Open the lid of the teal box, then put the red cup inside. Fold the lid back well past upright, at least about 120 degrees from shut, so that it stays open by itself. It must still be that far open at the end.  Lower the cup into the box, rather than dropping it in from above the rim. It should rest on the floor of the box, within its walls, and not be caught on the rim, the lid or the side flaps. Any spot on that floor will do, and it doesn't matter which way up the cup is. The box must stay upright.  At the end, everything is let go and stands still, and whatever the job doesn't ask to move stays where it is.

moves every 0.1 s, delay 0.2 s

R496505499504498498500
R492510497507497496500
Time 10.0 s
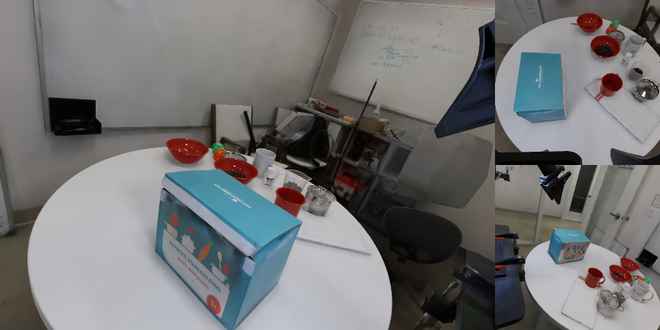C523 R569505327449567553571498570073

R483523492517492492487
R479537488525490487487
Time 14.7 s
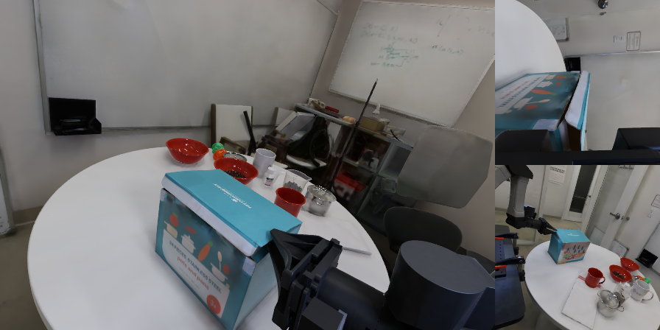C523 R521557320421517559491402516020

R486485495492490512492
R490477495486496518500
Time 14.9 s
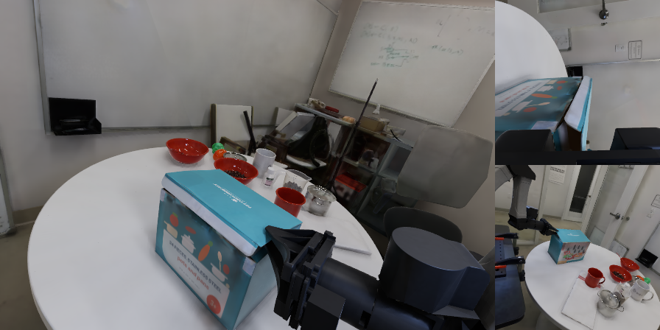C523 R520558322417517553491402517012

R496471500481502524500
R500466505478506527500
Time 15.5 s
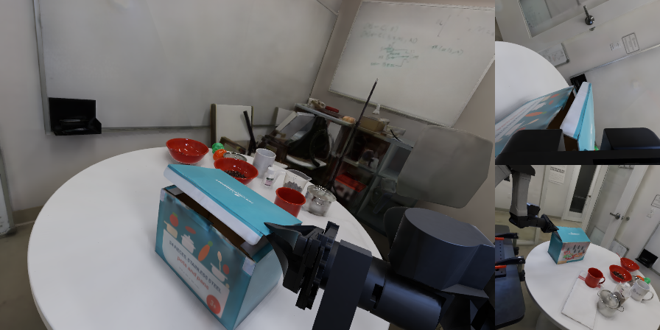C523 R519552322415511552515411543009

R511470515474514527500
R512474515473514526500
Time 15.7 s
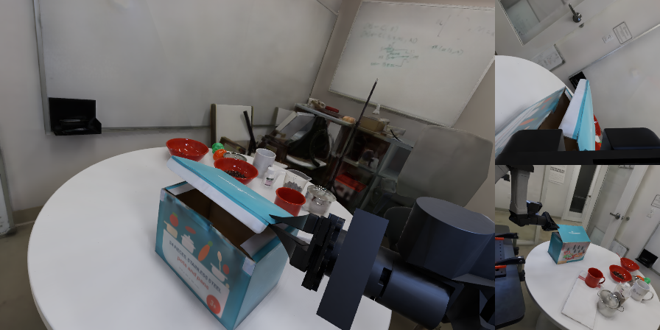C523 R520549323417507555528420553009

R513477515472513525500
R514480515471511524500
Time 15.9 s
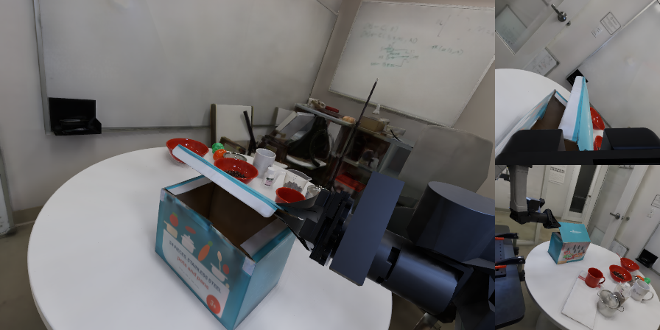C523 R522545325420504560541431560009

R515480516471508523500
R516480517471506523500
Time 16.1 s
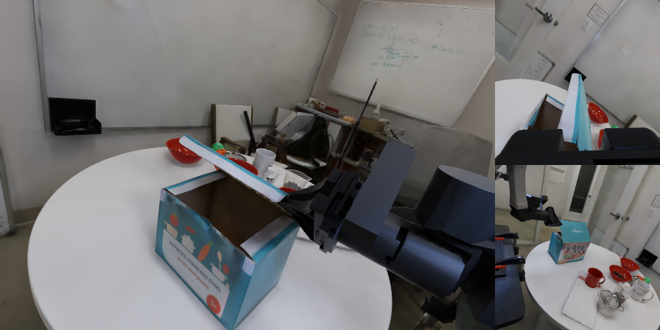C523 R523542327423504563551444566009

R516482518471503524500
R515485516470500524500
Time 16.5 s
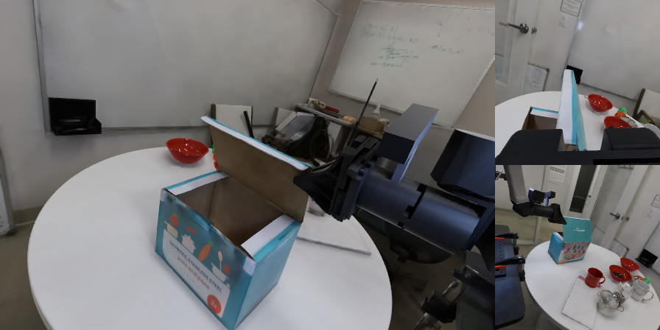C523 R530536335427504568566477571009

R513494513471497524500
R514496513471496525500
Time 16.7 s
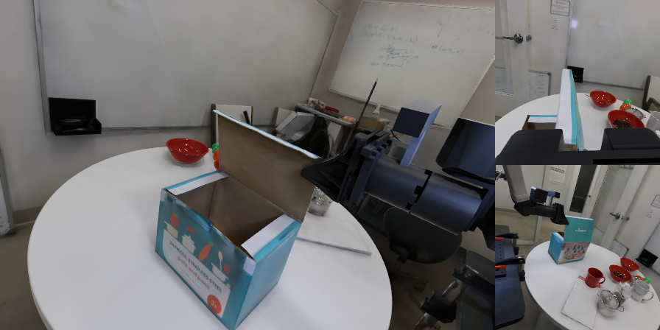C523 R534534340427505569568495573009

R514499513471496525500
R514500513471496525500
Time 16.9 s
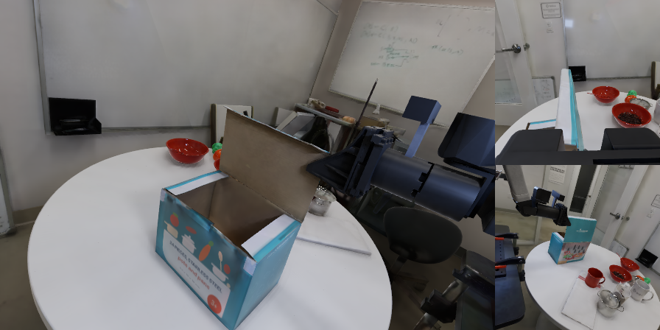C523 R537534343427506569569512572009

R512505512474496524500
R510511511476496522500
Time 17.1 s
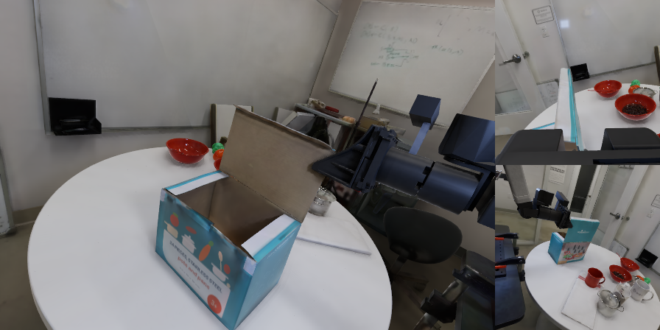C523 R541534347427506568567530568009

R509516511480495519510
R509515512484496517510
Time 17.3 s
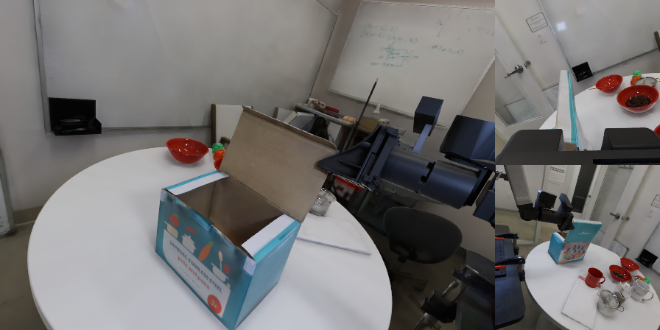C523 R544537351427507568563545563009

R507511513487496517510
R506509514489497517500
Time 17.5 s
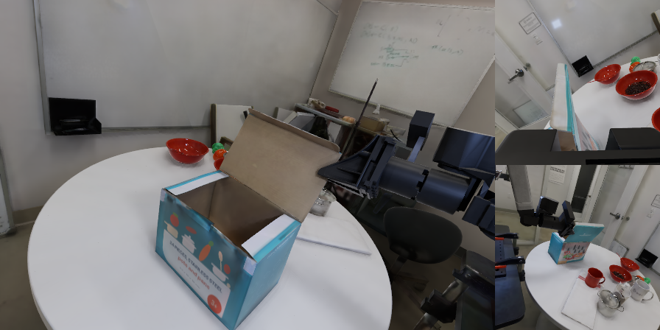C523 R547542353427510567560556557021

R507503506492497514521
R510497498495497511520
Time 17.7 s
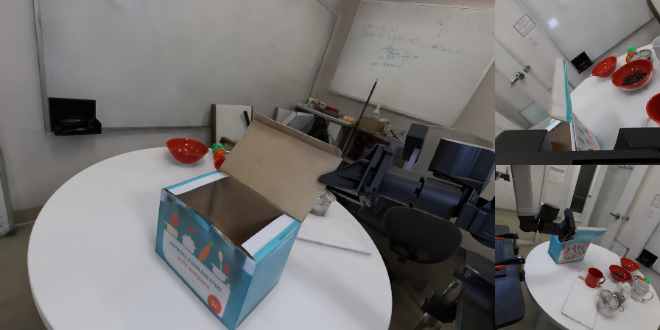C523 R550547355426512566557564552021

R514489487498497507512
R519489479498497504500
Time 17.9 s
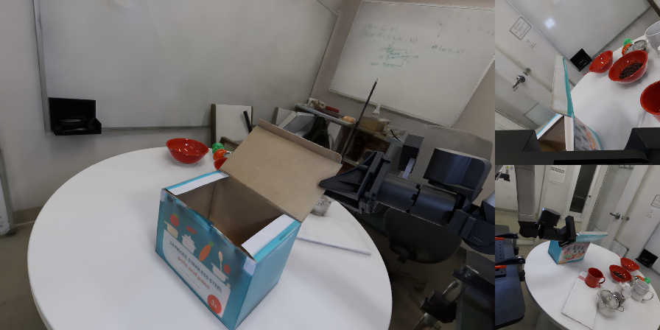C523 R552549356426512566554569548045

R519487478499498502500
R517481483502498502500
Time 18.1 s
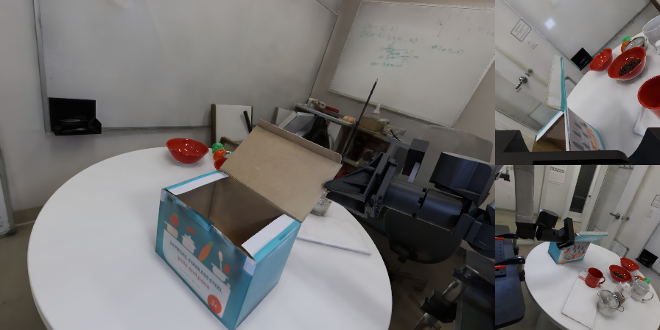C523 R556551352425515565553571545043

R508482491503498502500
R503488496503498502500
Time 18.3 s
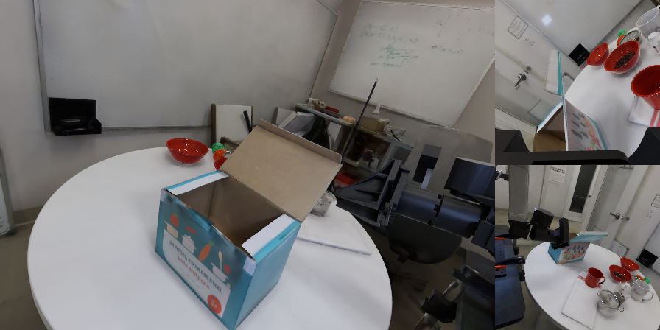C523 R559549349425515565553572545043

R499492499
R499494499
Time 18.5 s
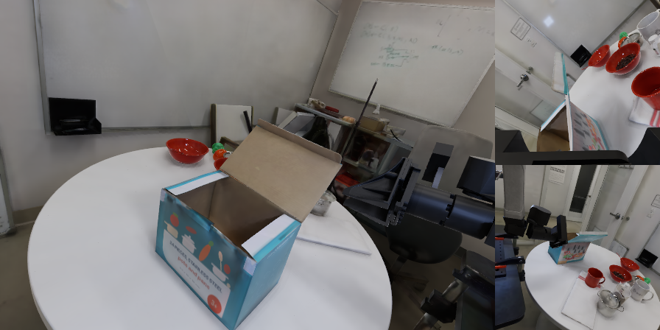C523 R560548348425514564552572546043

R499493500
R499493500
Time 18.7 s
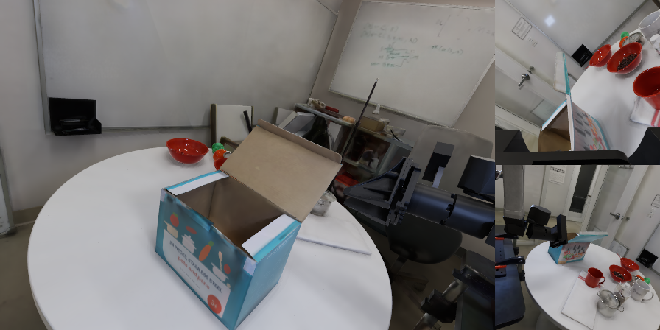C523 R560548348424514564552572546043

R499493501
R499493501
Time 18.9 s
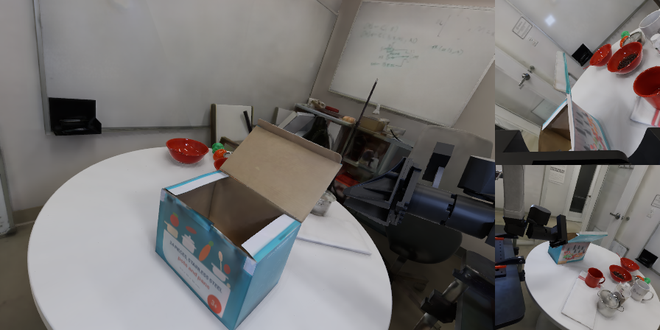C523 R560548348424514563552572546043

R499494501
R500494501
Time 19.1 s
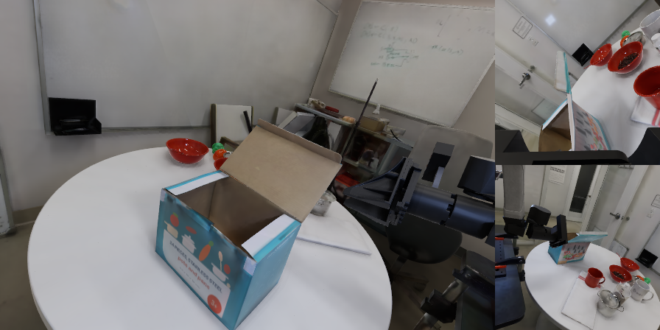C523 R560548348424514563552572547043

R500496501
R500497500
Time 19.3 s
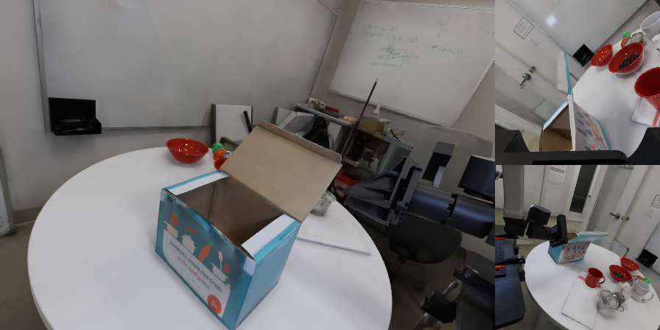C523 R560547348424513563551572547043

hold
hold
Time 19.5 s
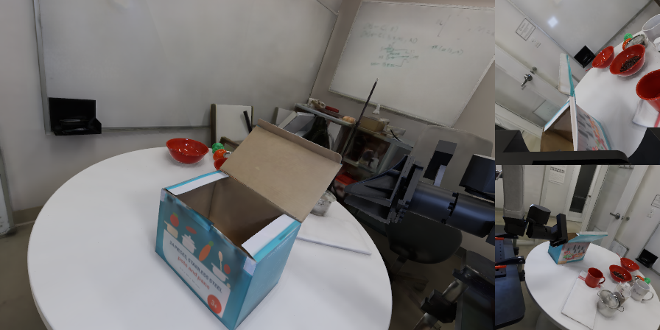C523 R560546348424512564551571548043

hold
hold
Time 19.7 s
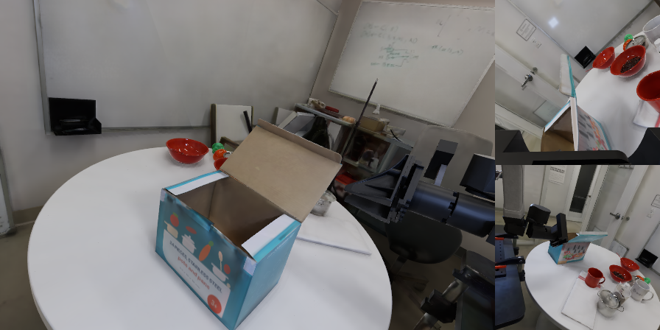C523 R560546348424511564551571548043

hold
R509503504499500494495
R518505509498499489495
R529517521497497478494
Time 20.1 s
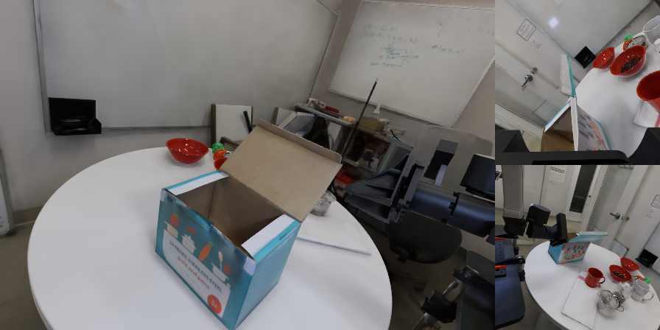C523 R560546348424512564551571548042

R534531530495495470500
R523547537492493463500
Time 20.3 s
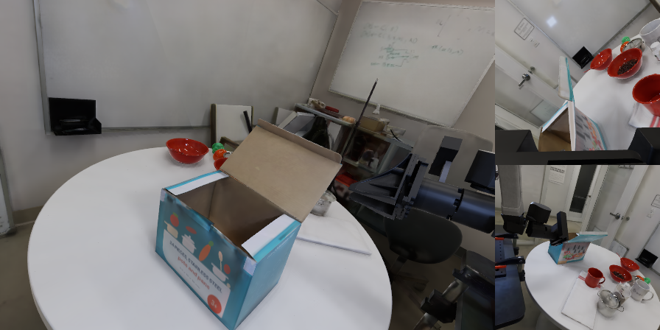C523 R565544351425515565556567549037

R513559535489491460500
R496565531486491458500
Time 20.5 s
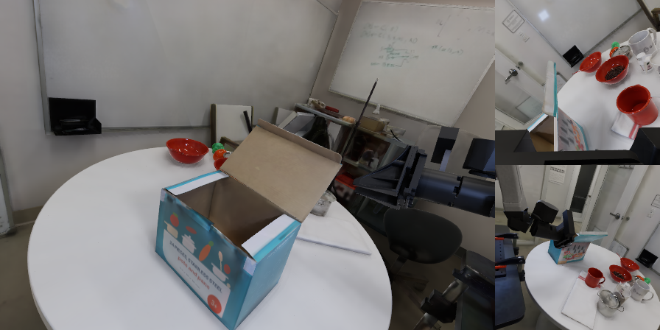C523 R570545360428525565565557550037

R488572528484492456500
R477569522484494455500
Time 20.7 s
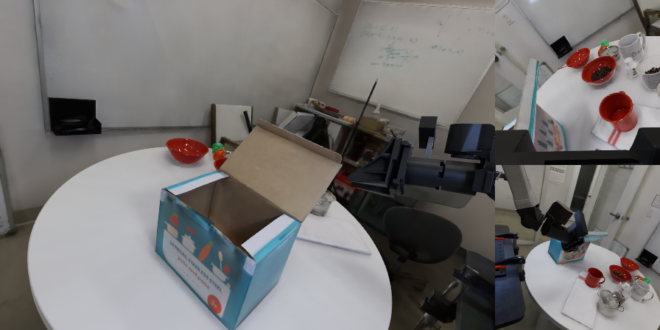C523 R569548370431536562572546553037

R474561521486495455500
R477551516487496457500
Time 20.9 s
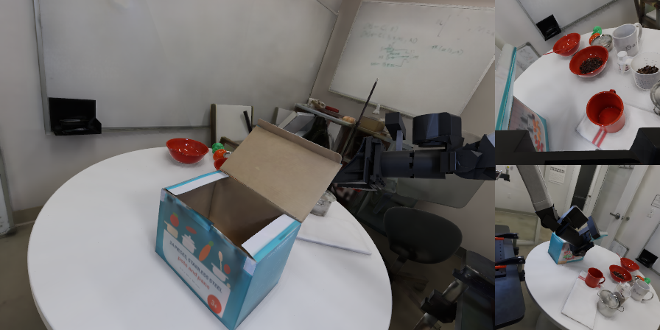C523 R563555377436551558577534554037

R483545513488498459500
R493540505489499465500
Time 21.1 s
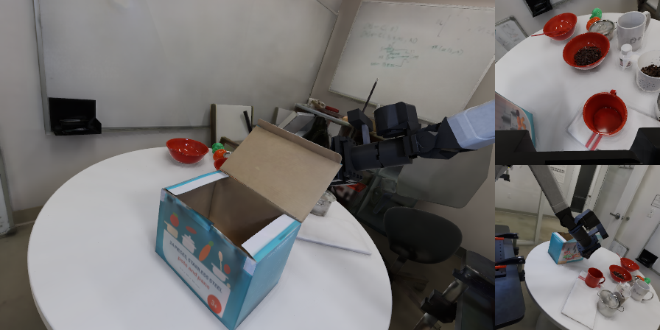C523 R554559383444563554580522557037

R499538499489500470500
R507535492489501477500
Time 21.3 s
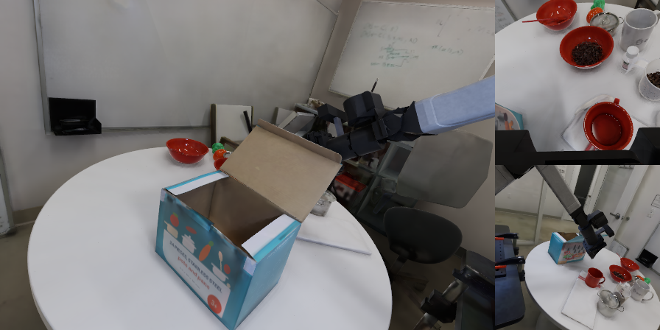C523 R548561388452570553581511558037

R509531491491501483500
R511527488492501488500
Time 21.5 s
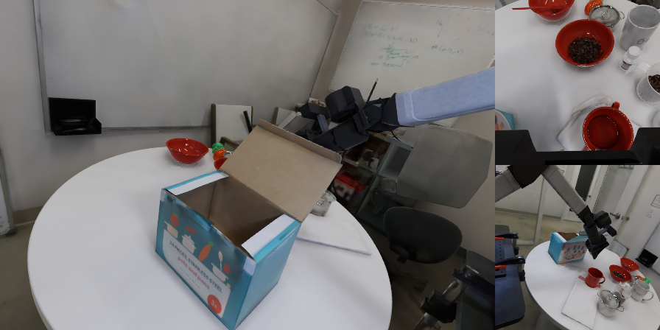C523 R546563389459576551582505558037

R509523490494500491500
R505519492496500493500
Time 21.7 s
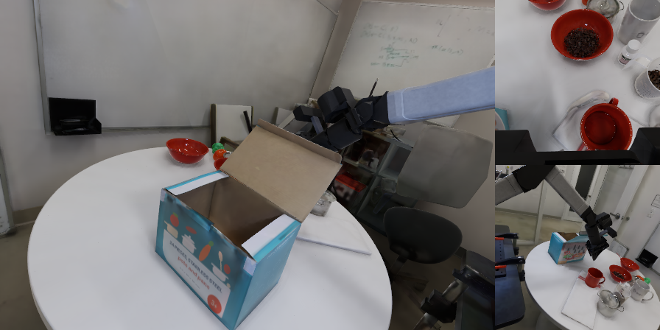C523 R548565388463579549582503557037

R503517494497500494500
R502517495497500495500
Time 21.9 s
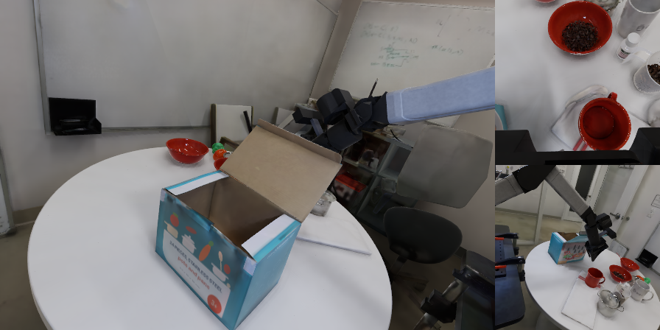C523 R548566387464580548582503557037

R502517495497499495500
R501515494497499496500
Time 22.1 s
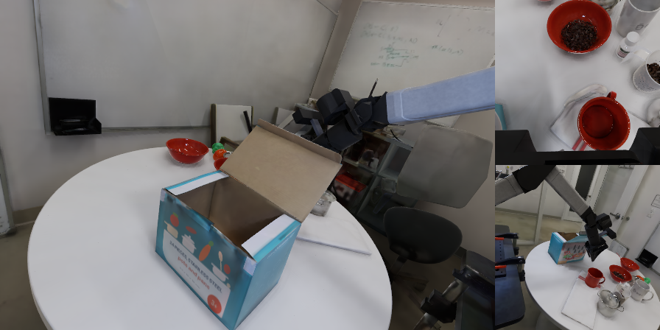C523 R549566388465580548583502556037

R501510495498499497500
R500503498
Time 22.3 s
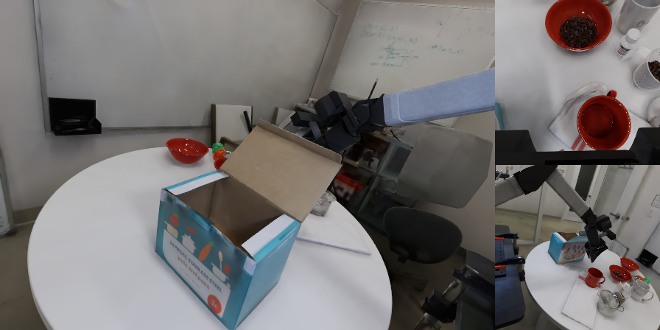C523 R549569387467582546582501557037

R499498501
R499497503
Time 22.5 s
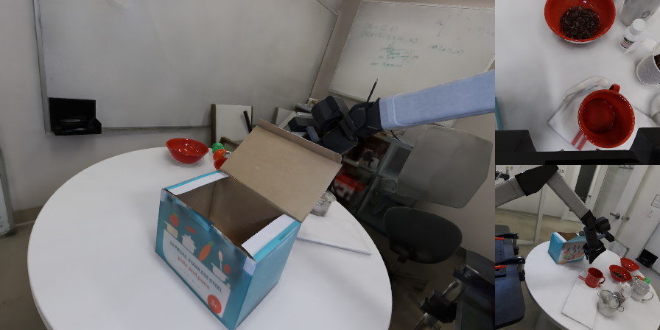C523 R549570385468583545582500557037

R499497502
R500498501
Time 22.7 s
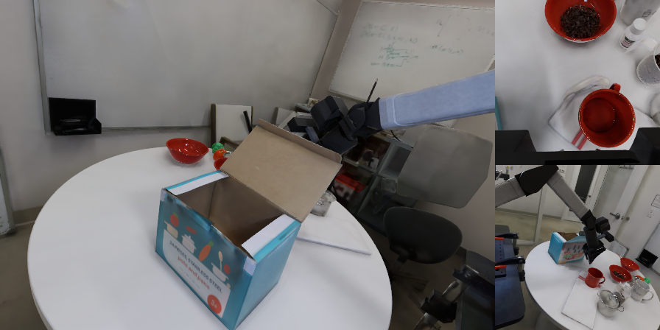C523 R549570386468583545582500557037

hold
hold
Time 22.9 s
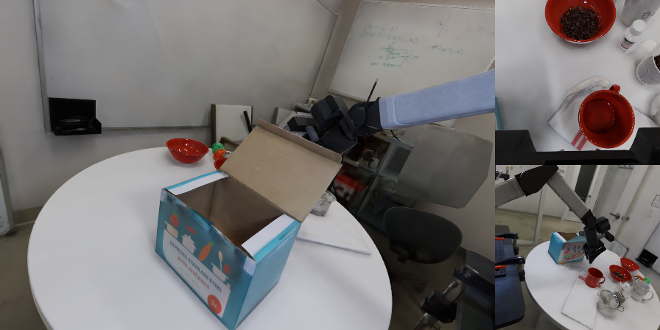C523 R549570386468583545582500557037

R495510509
R490521518
R487532523
R489541520
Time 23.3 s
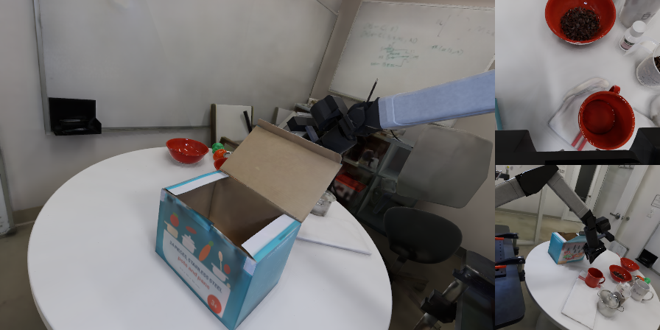C523 R547571389467582547582500557037

R495539511497501498491
R497532507497500498491
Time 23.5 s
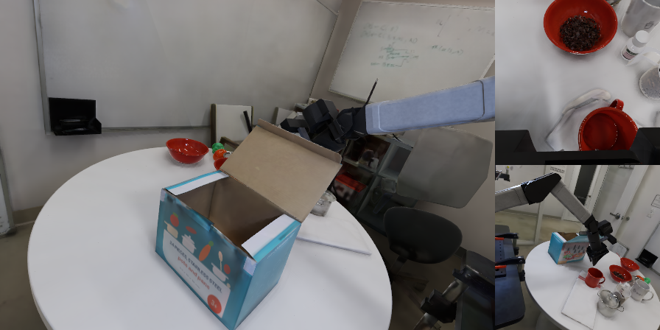C523 R544577393467581548582500557037

R501518502497501499500
R501507502499501499505
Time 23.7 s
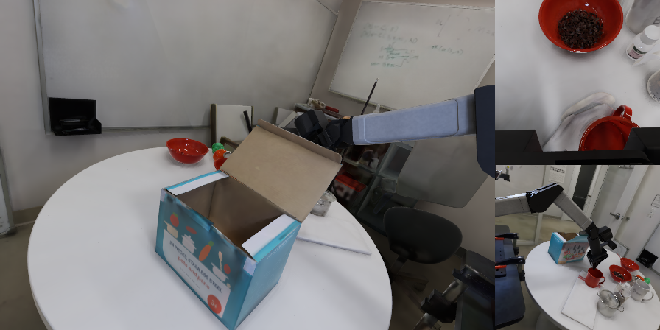C523 R543583395467582546582500557022

R502501500
hold
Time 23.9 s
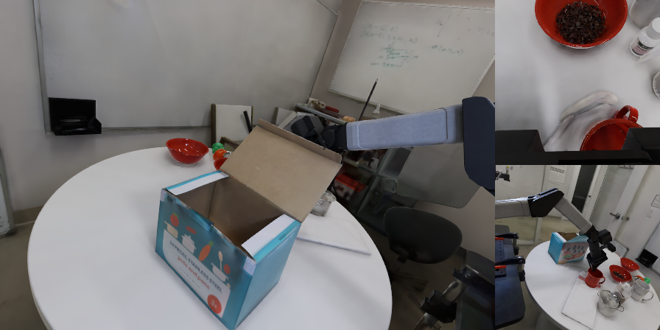C523 R543585395468583546582500557029

R502502500
R502502500
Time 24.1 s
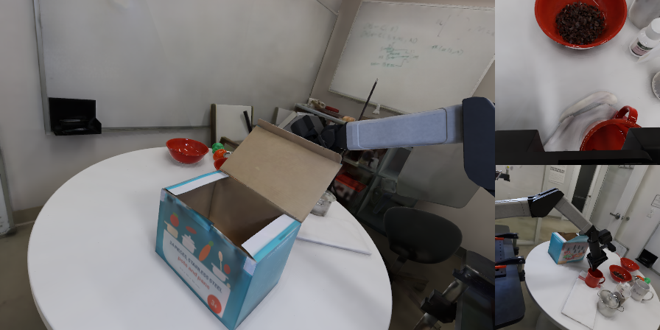C523 R543584395468583546582500557029

R502502499
R502502499
R501503499
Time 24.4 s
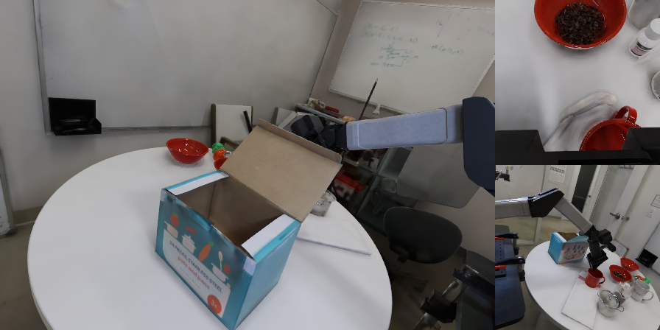C523 R543584395468583547582500557029

R501502499
R501502499
hold
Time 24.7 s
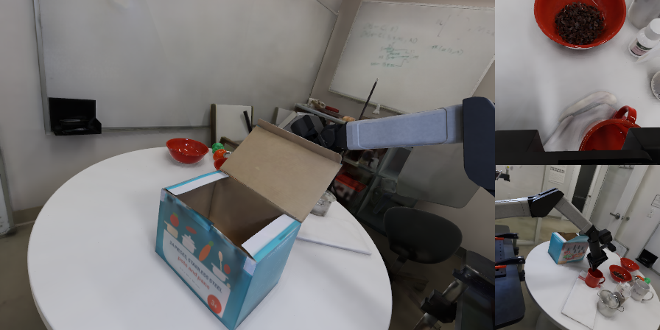C523 R543584395468583546582500557029

hold
hold
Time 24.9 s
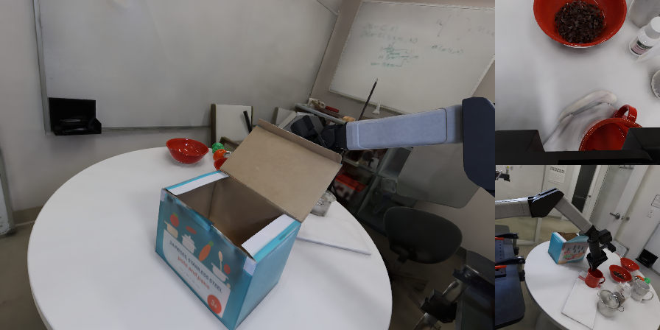C523 R543585395468583546582500557029

R500501500499500501471
R500501500499500501471
R499500500500500501485
